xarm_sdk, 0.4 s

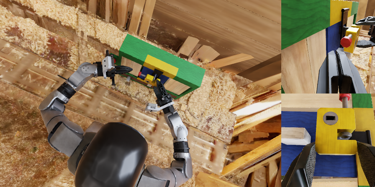R 337 -31 189, 62 79 0, -2 2 100, 50. L 329 98 207, 55 -83 0, -83 -55 0, 0. Camera 71 32 857, 28 -3 -96, 46 -87 16
right.set_servo_cartesian([337.1, -31.0, 189.4, 90.2, 1.3, 141.9])
right.set_gripper_position(518)
left.set_servo_cartesian([329.2, 97.7, 206.7, 108.4, -89.8, 15.2])
left.set_gripper_position(0)

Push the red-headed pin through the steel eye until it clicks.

right.set_servo_cartesian([343.1, -30.8, 187.6, 90.5, 1.0, 142.0])
right.set_gripper_position(78)
left.set_servo_cartesian([332.5, 86.2, 206.1, 191.9, -89.9, -68.7])
